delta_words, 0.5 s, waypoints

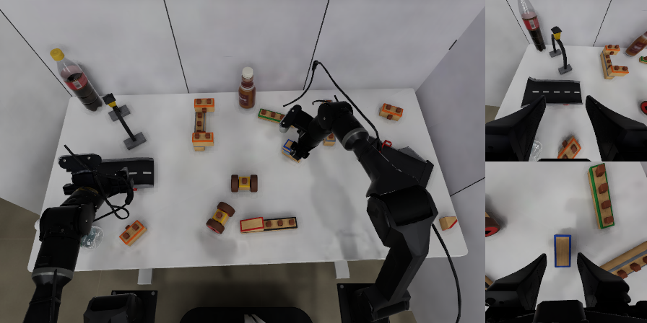R 167 788 424, -21 97 13, 56 0 83, 54. L -322 672 288, -7 69 72, 100 0 10, 67. Camera 852, 0 90 43, 100 0 0

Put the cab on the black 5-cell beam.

R left 6 down 30 away 7 tipaway 1 cw 1 tipleft 2 close 1 L left 1 tipaway 0 open 1
